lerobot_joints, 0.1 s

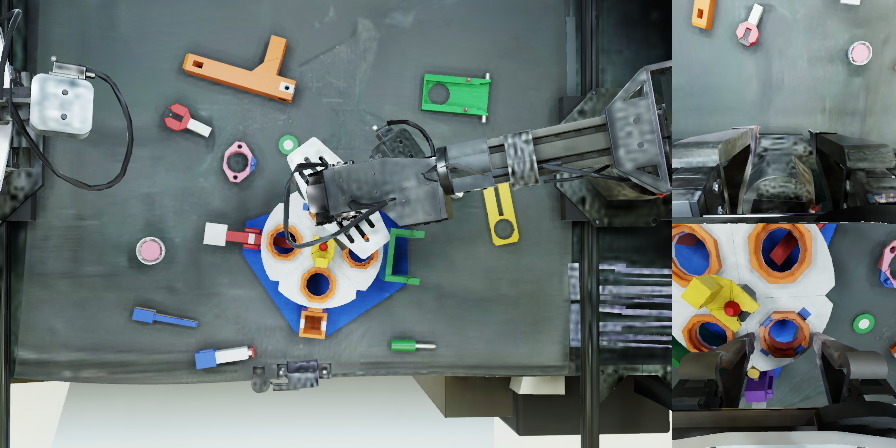R joints 9 20 3 0 67 154, -76 -34 79, 0 0 -100, 81 59 0, 57. L joints -2 -36 32 0 89 -3, -7 287 241, 0 -9 -100, -100 -1 0, 39. Camera -122 0 852, 3 -6 -100, 0 -100 6
{"right_j1.pos": 8.9, "right_j2.pos": 19.9, "right_j3.pos": 2.5, "right_j4.pos": 0.3, "right_j5.pos": 66.5, "right_j6.pos": 153.7, "right_grip.pos": 90, "left_j1.pos": -2.3, "left_j2.pos": -35.7, "left_j3.pos": 31.7, "left_j4.pos": -0.2, "left_j5.pos": 88.7, "left_j6.pos": -3.2, "left_grip.pos": 61}

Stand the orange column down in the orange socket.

{"right_j1.pos": 9.0, "right_j2.pos": 19.3, "right_j3.pos": 1.1, "right_j4.pos": 0.3, "right_j5.pos": 68.4, "right_j6.pos": 153.8, "right_grip.pos": 91, "left_j1.pos": -1.0, "left_j2.pos": -33.3, "left_j3.pos": 30.9, "left_j4.pos": -0.3, "left_j5.pos": 87.4, "left_j6.pos": -1.0, "left_grip.pos": 62}
